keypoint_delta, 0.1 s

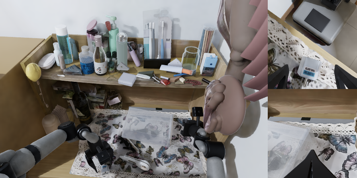R 266 674 540, -22 45 87, 97 18 16, 0. L -117 750 347, 28 85 -45, -84 0 -53, 65. Camera 803, 1 65 76, 100 -2 0

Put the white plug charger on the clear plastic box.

R500500500 L500509499499500499506498505
